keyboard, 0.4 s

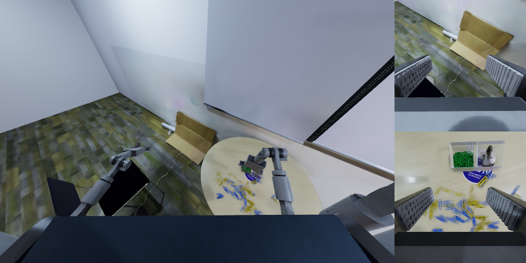R 358 750 368, 12 97 21, 87 0 -50, 81. L -432 721 553, 2 65 76, 100 -3 -1, 81. Base. Camera 919, 0 70 71, 100 1 0

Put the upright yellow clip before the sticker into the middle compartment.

R> f4 L> f4
